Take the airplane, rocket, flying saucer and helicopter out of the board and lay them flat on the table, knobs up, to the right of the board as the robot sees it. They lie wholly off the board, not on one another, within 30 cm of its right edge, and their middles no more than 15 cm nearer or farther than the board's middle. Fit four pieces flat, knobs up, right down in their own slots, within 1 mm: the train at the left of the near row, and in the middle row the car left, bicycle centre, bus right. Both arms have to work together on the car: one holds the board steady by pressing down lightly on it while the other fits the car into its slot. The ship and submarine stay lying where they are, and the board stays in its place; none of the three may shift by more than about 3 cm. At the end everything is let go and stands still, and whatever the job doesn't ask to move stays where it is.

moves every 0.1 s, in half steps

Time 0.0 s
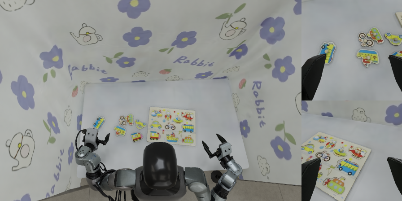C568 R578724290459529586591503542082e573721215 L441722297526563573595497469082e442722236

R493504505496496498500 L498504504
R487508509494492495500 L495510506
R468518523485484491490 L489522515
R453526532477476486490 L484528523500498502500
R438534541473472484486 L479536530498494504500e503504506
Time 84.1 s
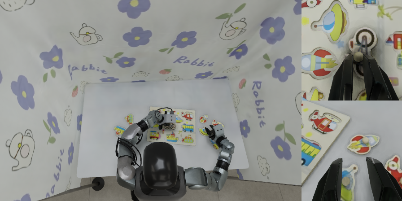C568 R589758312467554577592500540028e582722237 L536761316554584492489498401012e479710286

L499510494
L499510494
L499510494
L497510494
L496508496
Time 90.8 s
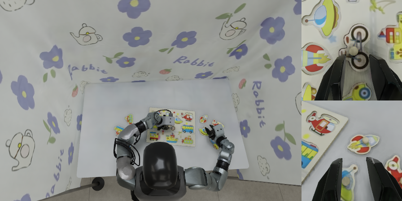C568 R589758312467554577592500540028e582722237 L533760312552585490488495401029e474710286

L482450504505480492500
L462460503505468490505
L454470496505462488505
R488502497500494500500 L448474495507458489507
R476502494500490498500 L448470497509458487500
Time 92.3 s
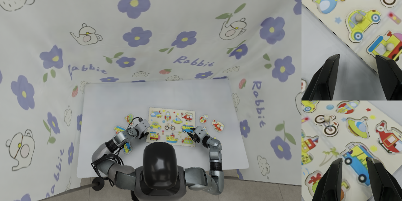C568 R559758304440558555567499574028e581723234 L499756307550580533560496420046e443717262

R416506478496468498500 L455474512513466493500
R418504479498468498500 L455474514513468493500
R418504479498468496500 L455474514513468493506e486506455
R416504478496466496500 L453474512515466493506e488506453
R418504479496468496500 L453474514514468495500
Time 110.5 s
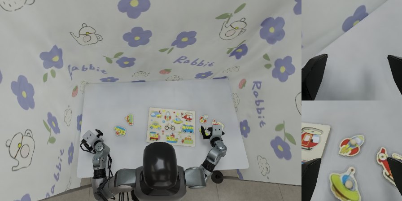C568 R590754313495555583600499506081e567733239 L416748297442561554568499574078e447725226

hold
hold
hold
hold
hold
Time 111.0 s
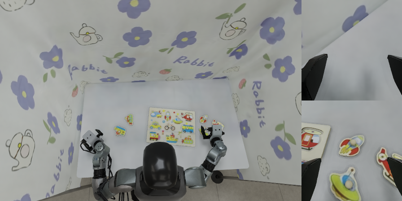C568 R590754313495555583600499506081e567733239 L416748297442561554568499574078e447725226

hold
hold
hold
hold
hold
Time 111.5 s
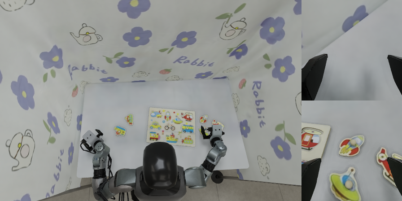C568 R590754313495555583600499506081e567733239 L416748297442561554568499574078e447725226

done
